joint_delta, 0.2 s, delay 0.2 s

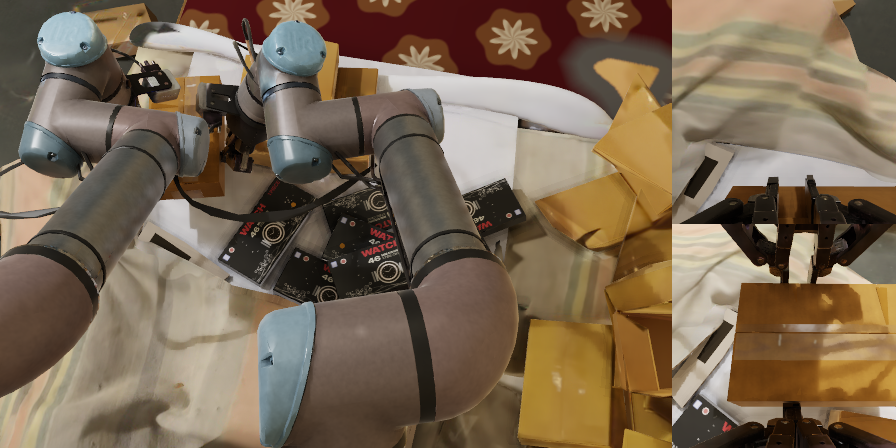R joints 105 -42 72 -123 -67 97, 676 187 144, -6 38 -92, 99 16 0, 0. L joints 87 -56 92 -127 -93 79, 663 326 143, 1 -6 -100, 99 16 0, 24. Camera 119 -44 1271, 38 4 -92, 11 -99 0

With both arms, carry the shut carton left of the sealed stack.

R510530472478501557501 L512543443518495558501
